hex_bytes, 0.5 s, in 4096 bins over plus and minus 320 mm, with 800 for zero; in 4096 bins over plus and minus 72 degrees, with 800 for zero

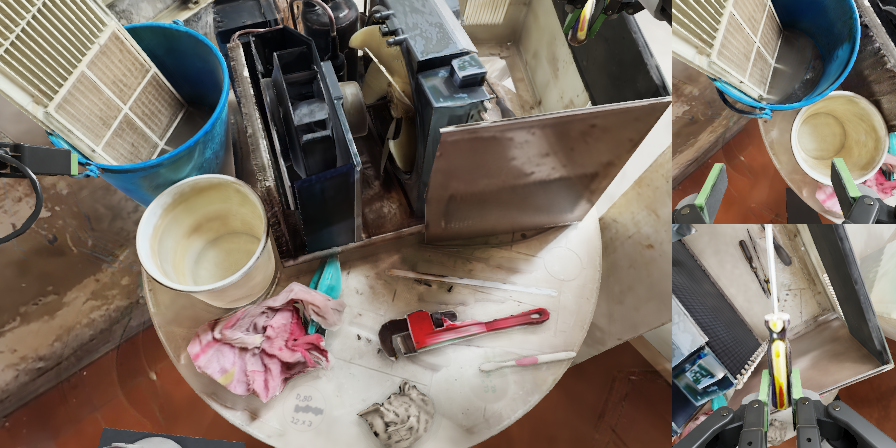R 264 415 442, 1 99 12, 95 3 -32, 20. L -369 444 289, 4 88 48, 100 0 -8, 91. Camera 844, -5 91 42, 100 6 0

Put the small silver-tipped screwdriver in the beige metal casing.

A1975EA478127AD618FFF800800800800800800000
